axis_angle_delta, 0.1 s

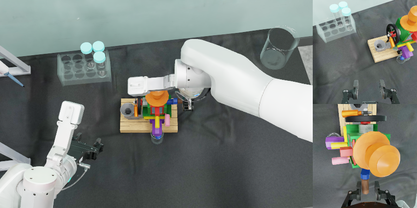R 548 -59 155, 27 -2 -96, 96 -9 27, 27. L 447 203 172, 66 -26 -71, -38 -93 0, 43. Camera 86 69 1083, 44 -5 -90, -11 -99 0

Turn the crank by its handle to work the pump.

right position: -0.6 0.0 1.9; gripper: 2.8
left position: 0.0 0.0 0.0; rotation: 0.96 -0.27 0.01 0.1; gripper: 4.2
